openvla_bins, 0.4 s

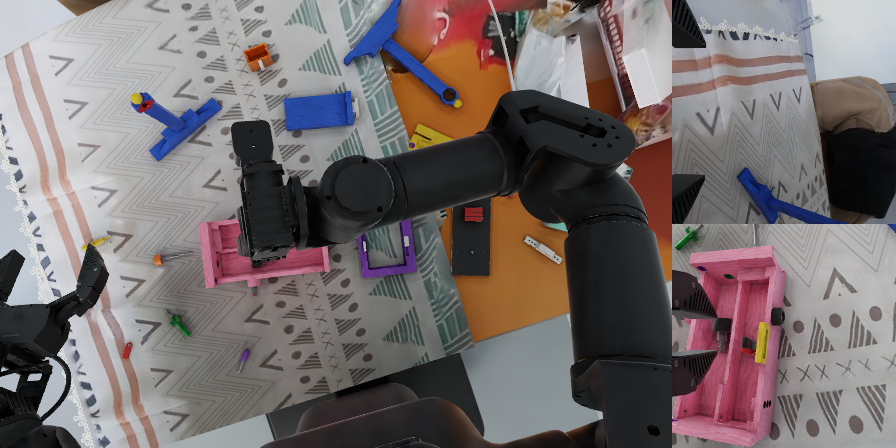R -114 37 715, -20 24 95, 96 -14 23, 31. L -427 28 682, -8 -80 59, 100 -8 2, 108. Camera 808, 1 1 -100

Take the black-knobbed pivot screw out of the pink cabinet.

121 133 130 122 128 129 73 128 128 128 128 128 128 255
